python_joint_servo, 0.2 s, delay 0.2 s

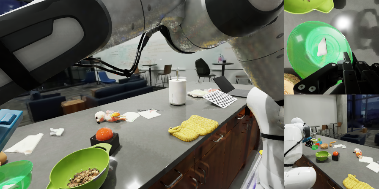R joints 52 35 11 -78 -24 112 6, 418 593 144, 26 -14 -96, -86 41 -29, 5. Camera 15 488 410, 73 -64 -23, -67 -74 -7
arm.servo_j([0.909, 0.609, 0.190, -1.357, -0.423, 1.953, 0.102])
arm.gripper.move(0.005)

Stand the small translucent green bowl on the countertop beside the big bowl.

arm.servo_j([0.916, 0.774, 0.184, -1.346, -0.482, 2.114, 0.108])
arm.gripper.move(0.000)
